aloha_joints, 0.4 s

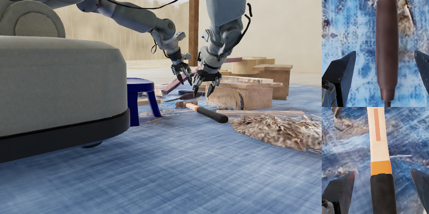R joints -34 54 -34 71 22 -20 -29, 460 -91 73, 24 51 -82, 90 -43 -1, 55. L joints 30 -81 0 -46 -39 39 -18, 665 173 82, 52 1 -85, -1 -100 -2, 55. Camera -425 -827 245, 66 72 -19, 74 -68 0
[0.524, -1.412, -0.004, -0.805, -0.673, 0.689, -0.322, 0.54, -0.595, 0.941, -0.593, 1.238, 0.390, -0.346, -0.504, 0.54]

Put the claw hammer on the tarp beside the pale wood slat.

[0.530, -1.272, 0.155, -1.059, -0.999, 0.747, -0.525, 0.55, -0.583, 0.843, -0.556, 1.429, 0.425, -0.447, -0.513, 0.55]
